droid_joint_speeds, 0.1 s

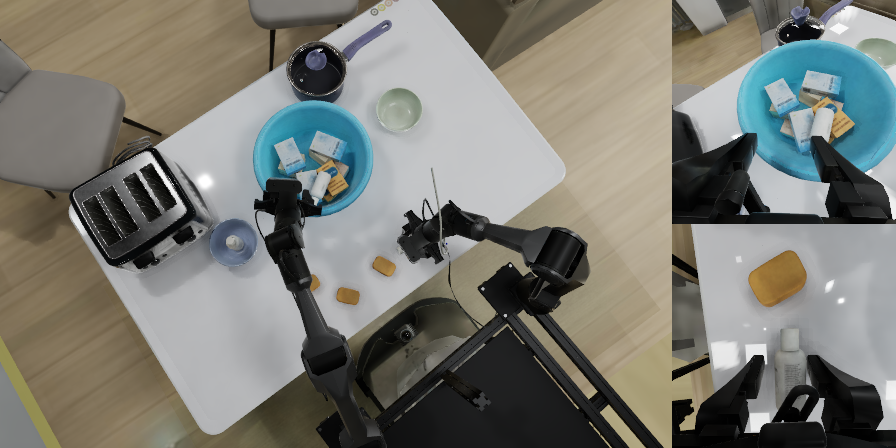R joints 22 105 -58 21 38 -75, 292 -119 18, 0 27 -96, 100 -9 -2, 50. L joints -16 140 -137 -14 55 27, 576 75 171, 55 -37 -75, -66 -74 -12, 61. Camera 299 137 1258, 13 -10 -99, -61 -80 0

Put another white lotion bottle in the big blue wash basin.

[0.02, 0.02, -0.03, -0.04, 0.03, 0.05, 0.51, 0.13, -0.05, 0.03, 0.11, 0.11, -0.27, 0.29]
